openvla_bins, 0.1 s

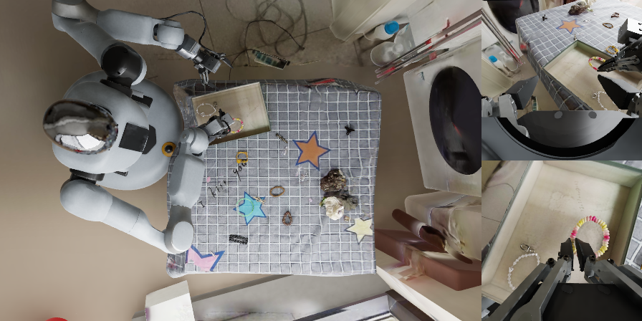R -48 -165 1938, 40 -31 86, 55 83 4, 10. L -58 -316 1820, 65 44 62, -55 83 -1, 98. Camera 1979, 5 1 -100

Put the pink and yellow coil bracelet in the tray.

128 128 131 128 128 128 0 128 128 128 128 128 128 255
